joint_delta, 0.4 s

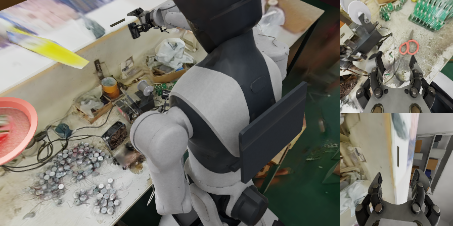R joints -6 -52 18 -77 -89 -27 24, 700 -160 401, 85 29 -43, 44 3 90, 82. L joints 96 -89 -50 -105 106 -6 -41, 325 -69 109, 60 -47 -65, -69 -71 -13, 68. Camera -304 467 1132, 47 -41 -78, -66 -76 0

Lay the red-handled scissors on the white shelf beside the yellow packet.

R500500500500500500500501 L451466536613503583542499
